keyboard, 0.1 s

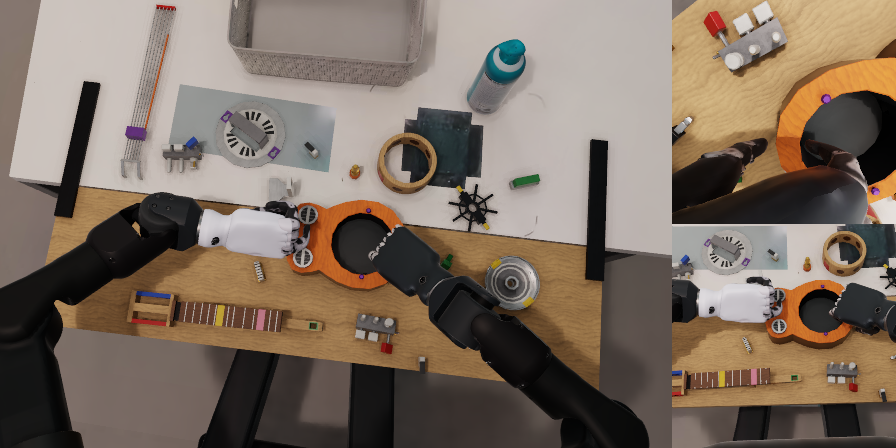R 99 976 124, 1 100 -1, -79 2 61, 35, tips -16 92 168, -16 150 178, -33 104 137, -39 104 115, -53 104 115. L -70 951 203, 34 82 46, 81 -1 -59, 41, tips 42 103 149, 42 168 146, 50 116 106, 63 116 91, 86 113 82. Camera 1038, 0 98 20, 100 0 0

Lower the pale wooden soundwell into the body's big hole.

R> z5 L> z4
